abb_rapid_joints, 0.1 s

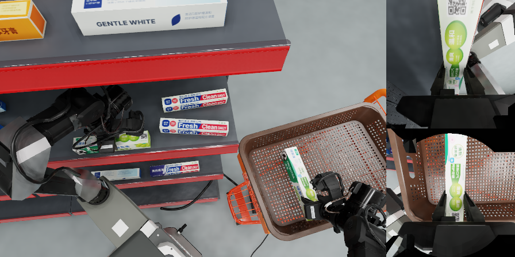R joints 12 121 -99 40 18 -38, 437 -203 -28, 26 40 -88, 81 -59 -3, 34. L joints 7 83 -65 72 -5 52, 160 349 31, 2 0 -100, -67 -74 -1, 34. Camera 121 -5 749, 30 26 -92, 66 -75 0
T_ROB_R: MoveAbsJ [11.7,121.3,-99.4,40.5,17.7,-38.3], vmax, fine, tool0;
T_ROB_R: g_MoveTo 34.1;
T_ROB_L: MoveAbsJ [6.6,83.3,-64.7,72.5,-4.7,51.6], vmax, fine, tool0;
T_ROB_L: g_MoveTo 34.1;

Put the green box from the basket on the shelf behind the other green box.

T_ROB_R: MoveAbsJ [12.9,118.2,-100.1,42.4,18.1,-39.4], vmax, fine, tool0;
T_ROB_R: g_MoveTo 23.5;
T_ROB_L: MoveAbsJ [6.8,84.2,-65.2,72.9,-4.6,51.8], vmax, fine, tool0;
T_ROB_L: g_MoveTo 22.7;
